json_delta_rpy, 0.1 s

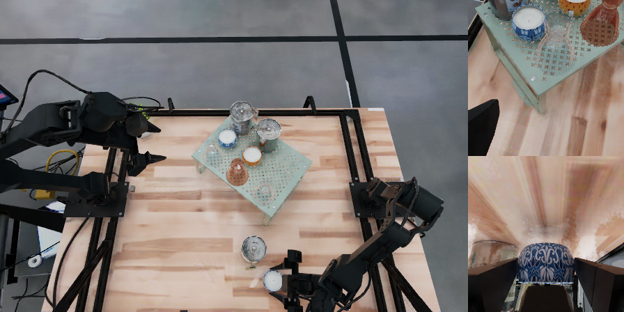R -259 -107 39, 7 75 -65, -100 8 -2, 62. L 68 213 312, 20 -67 -72, -96 -27 -1, 79. Camera -255 10 934, 42 1 -91, 0 -100 0

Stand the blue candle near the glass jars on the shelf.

{"right": {"position": {"x": -0.2, "y": -1.5, "z": 1.1}, "grip": 0.26}, "left": {"grip": 1.00}}
